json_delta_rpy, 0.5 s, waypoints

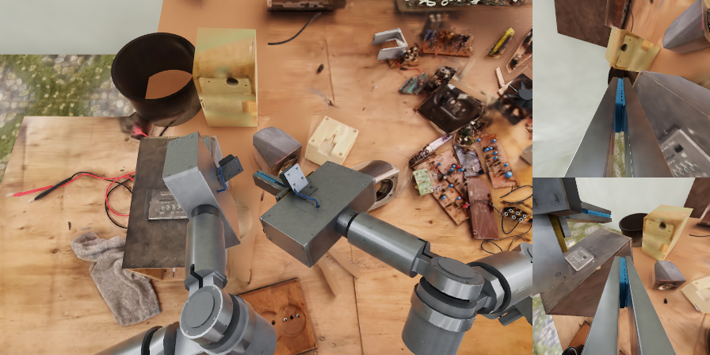R 482 -34 308, 72 47 -50, 45 -87 -17, 0. L 560 43 323, 87 -9 -49, -50 -16 -85, 0. Base. Camera 282 14 803, 38 -10 -92, -27 -96 -1

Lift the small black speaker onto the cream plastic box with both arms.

{"right": {"position": {"x": -0.1, "y": 0.0, "z": -0.1}, "rotation": {"roll": 0.0, "pitch": -0.1, "yaw": 0.0}}, "base": {"forward": 13.4, "left": -20.8, "turn_left": -0.1}}
